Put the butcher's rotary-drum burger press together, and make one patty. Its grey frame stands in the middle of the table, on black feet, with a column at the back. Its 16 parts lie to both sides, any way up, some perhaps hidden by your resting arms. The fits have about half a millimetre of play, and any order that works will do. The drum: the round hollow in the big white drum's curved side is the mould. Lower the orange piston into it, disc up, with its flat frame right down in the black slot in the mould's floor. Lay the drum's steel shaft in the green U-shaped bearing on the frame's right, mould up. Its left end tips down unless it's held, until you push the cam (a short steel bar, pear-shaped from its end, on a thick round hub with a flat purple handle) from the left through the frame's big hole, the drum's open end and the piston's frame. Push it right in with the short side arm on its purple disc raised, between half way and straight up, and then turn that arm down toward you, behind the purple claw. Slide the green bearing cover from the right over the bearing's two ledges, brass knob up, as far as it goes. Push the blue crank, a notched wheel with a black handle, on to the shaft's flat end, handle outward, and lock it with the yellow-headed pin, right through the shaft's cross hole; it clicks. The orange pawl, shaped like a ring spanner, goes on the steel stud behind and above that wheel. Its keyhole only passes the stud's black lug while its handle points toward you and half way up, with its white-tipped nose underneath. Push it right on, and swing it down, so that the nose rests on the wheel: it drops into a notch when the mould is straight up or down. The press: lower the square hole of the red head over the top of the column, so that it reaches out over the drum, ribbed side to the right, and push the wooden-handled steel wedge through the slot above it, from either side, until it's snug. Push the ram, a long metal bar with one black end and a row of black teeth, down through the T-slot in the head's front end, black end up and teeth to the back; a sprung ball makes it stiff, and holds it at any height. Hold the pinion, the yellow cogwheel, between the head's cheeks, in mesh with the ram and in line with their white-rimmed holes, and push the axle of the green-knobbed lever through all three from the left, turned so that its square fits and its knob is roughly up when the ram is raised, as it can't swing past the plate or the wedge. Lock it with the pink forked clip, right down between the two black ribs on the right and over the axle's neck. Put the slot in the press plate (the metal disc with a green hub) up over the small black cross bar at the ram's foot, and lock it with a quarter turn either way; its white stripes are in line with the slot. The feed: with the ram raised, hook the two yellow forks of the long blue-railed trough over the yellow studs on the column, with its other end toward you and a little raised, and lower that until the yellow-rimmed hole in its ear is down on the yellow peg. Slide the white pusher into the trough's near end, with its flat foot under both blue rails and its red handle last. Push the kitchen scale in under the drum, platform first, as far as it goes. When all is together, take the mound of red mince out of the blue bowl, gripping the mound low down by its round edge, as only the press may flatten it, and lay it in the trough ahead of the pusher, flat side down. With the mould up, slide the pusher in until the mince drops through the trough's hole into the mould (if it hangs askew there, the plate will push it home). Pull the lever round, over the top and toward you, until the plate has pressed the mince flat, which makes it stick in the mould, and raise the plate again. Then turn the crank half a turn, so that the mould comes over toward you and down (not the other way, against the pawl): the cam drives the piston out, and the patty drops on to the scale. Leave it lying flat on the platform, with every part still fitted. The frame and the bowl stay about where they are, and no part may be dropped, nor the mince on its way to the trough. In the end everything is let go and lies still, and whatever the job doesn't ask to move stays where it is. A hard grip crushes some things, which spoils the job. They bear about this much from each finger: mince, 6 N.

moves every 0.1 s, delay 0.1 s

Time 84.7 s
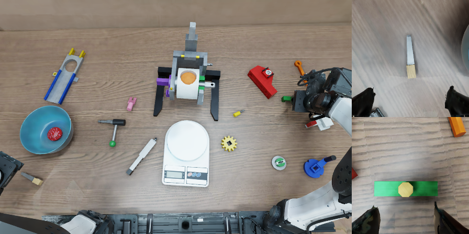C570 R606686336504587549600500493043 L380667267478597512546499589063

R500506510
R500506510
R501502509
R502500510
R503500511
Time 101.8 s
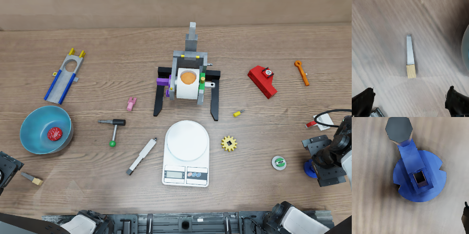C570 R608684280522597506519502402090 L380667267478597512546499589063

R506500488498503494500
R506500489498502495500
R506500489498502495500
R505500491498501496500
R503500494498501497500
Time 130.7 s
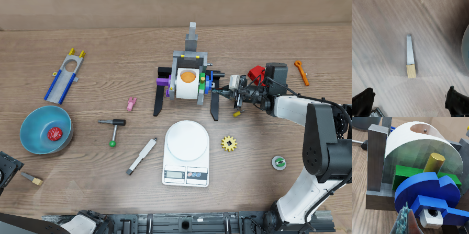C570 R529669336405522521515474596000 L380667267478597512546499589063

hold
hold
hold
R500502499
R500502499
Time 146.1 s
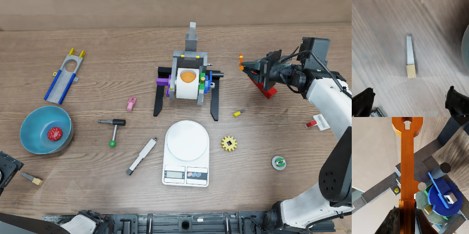C570 R545651347422540548501577436013 L380667267478597512546499589063

R464489481487500512490
R469493487492500507490
R475495492497500504490
R481496494499500502490
R491499495
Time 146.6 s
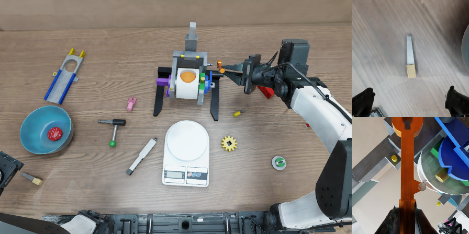C570 R531647343416535542494571430013 L380667267478597512546499589063

R498500496
R502500497
R503499498
R503499498502502498490
R502498498502502498490
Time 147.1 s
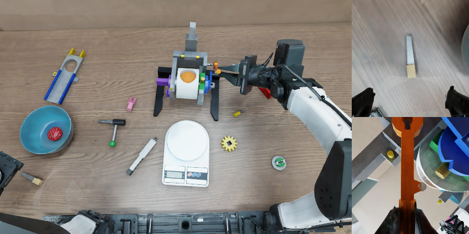C570 R530648343416535542493570429013 L380667267478597512546499589063

R502499498
hold
hold
hold
hold
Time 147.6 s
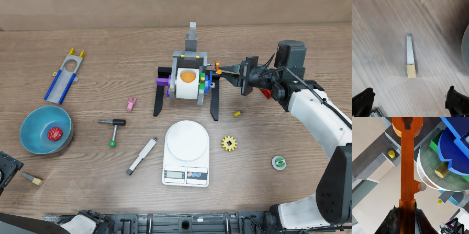C570 R531647342418536544493571430013 L380667267478597512546499589063

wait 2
R498499500
R497499500
R496498500501499499490
R497498499
R497498500
R498498500
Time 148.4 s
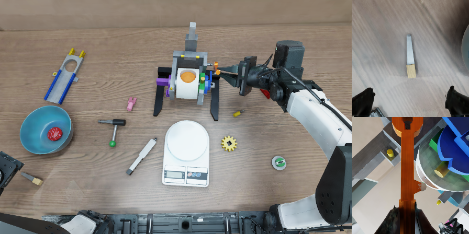C570 R530647342417536544494571430013 L380667267478597512546499589063

R498498500
R498498501
R498497501
R499497501
R499497501
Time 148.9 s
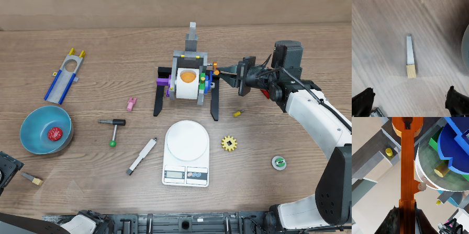C570 R529648342417536543494571430013 L380667267478597512546499589063

R499497501
R498497501
R498497501
R498497502
R497497502
R497497502
R496497502
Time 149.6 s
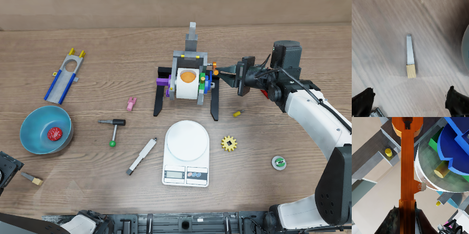C570 R529648342418537544495572430013 L380667267478597512546499589063

R496497501
R495497501
R495497500
R494497500
R495497500
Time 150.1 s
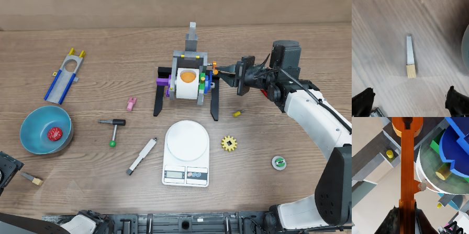C570 R529648343419537545494572431013 L380667267478597512546499589063

R495497499
R495497499500498502490
R495497499500498502490
R495497499499498502490
R495498498499497502490
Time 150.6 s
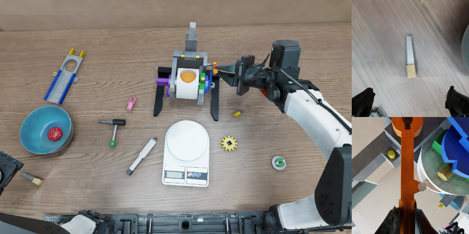C570 R528648343419537545494572431013 L380667267478597512546499589063

R496498499500497502490
R496498499
R496498499
R496498499
R496498499
R496498499
R496498499
R496498499
R496498499
R496498499
R496498499
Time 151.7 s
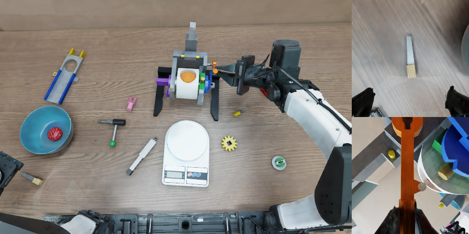C570 R529647343418537545493571430013 L380667267478597512546499589063

R499498499
R502498500501498500490
R502498500
R503498499
R504499499
R505499499502498499490
R505500500502499499490
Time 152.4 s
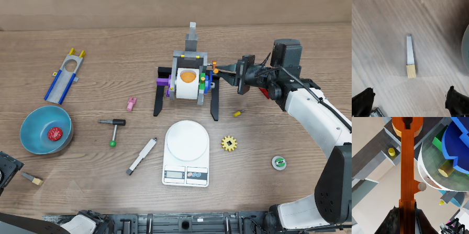C570 R528647342417535542494571429013 L380667267478597512546499589063

R507502501
R508502501
R508502501
R508502501
R508502501
R507501501
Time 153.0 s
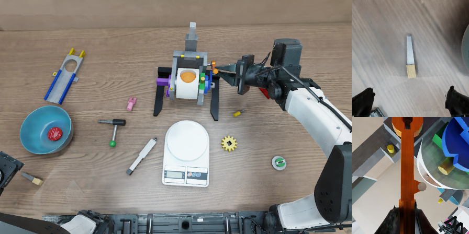C570 R528647342416535542495571430013 L380667267478597512546499589063

R506502501
R505502501
R504502501
R504502501
R503502501
R502502501
R502502501
R502501501
R502501501
R502501501
R502501501
R502501501
R502501501
R502501500
R502501500
R502502501
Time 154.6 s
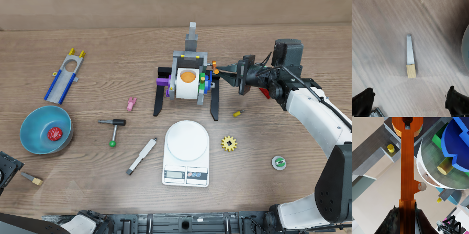C570 R529647342416535542496572431013 L380667267478597512546499589063

R501502501
R501501500
R501501500
R500501499
R499501499
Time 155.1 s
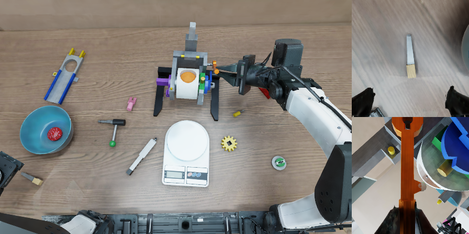C570 R529647342417536543495572431013 L380667267478597512546499589063

R498501499
R497500499
R497500499
R497500499
R496500499
R496500499
R497500499
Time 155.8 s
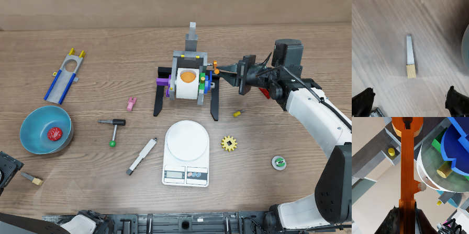C570 R529647343417536543495572431013 L380667267478597512546499589063

R496499499
R495499499
R495499499
R495499499
R494499499
R494499499499498501490
R495499499
R496499500
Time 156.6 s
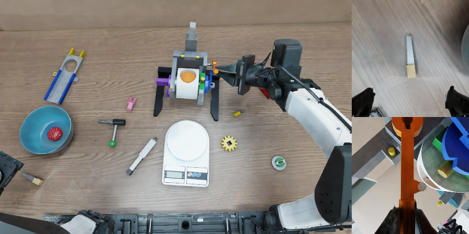C570 R529647343417536543495572431013 L380667267478597512546499589063

R496499500
R497499500
R497499500
hold
hold
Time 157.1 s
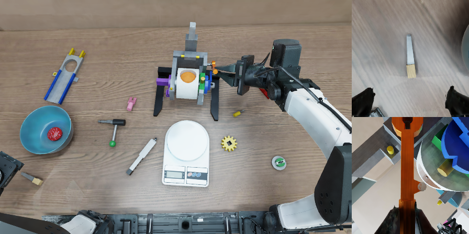C570 R528647342417536543495572430013 L380667267478597512546499589063

hold
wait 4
R499500501
R498500501
R497500501
R498500501
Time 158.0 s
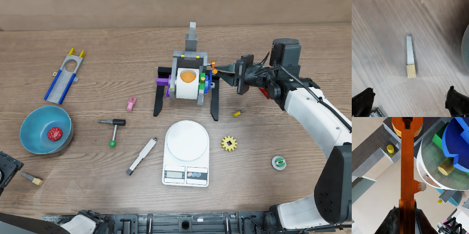C570 R528647342417536542496571430013 L380667267478597512546499589063

hold
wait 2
R498501501
R497501502
R496501502
R496500502
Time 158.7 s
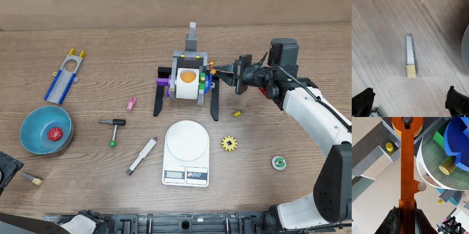C570 R526647342416536541496572430013 L380667267478597512546499589063

R495500502
R495500502
R497500501
hold
hold
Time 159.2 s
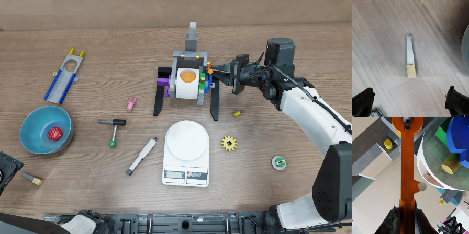C570 R524647343416535541496571430013 L380667267478597512546499589063

hold
R500506498505501498490
R501512495510501497490
R501515493515501497490
R501516492517502495490
R501517492518502494490
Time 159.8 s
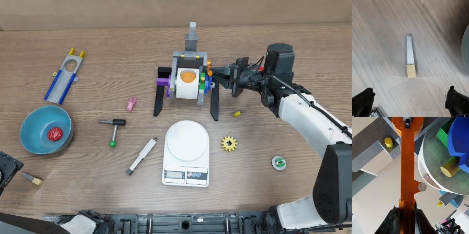C570 R524649341415527545494580441013 L380667267478597512546499589063

R501517492518502494490
R500518492518503493490
R500518493518503493490
R501518494517503494490
R502518495516502494490
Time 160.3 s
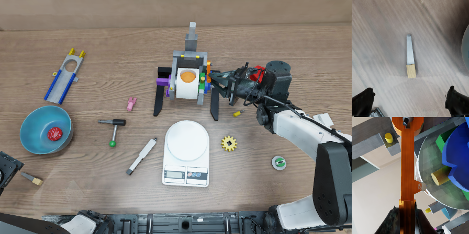C570 R524652339416518552496592462013 L380667267478597512546499589063

R502516496513502495490
R502516497513502495490
R502516497514502495490
R502514497512503495490
R502513498512503495490
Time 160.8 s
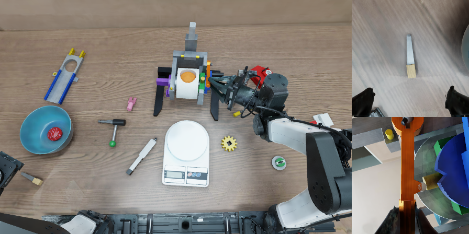C570 R524655338416510554497597477013 L380667267478597512546499589063

R501511498513503496490
R502510498510503496490
R502507499506503496490
R501505499504503497490
R501505499504503497490
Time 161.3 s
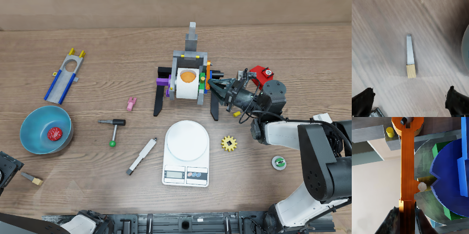C570 R524657338416507554498599484013 L380667267478597512546499589063

R501505499503503497490
R501505499503503497490
R502504499502502497490
R502503499
R502502499
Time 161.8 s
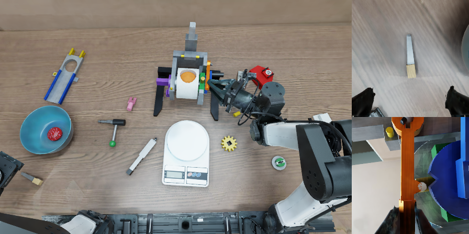C570 R524657337417507556500599488013 L380667267478597512546499589063

R502502499
R502501499
R502501499
R502501499
R502501499
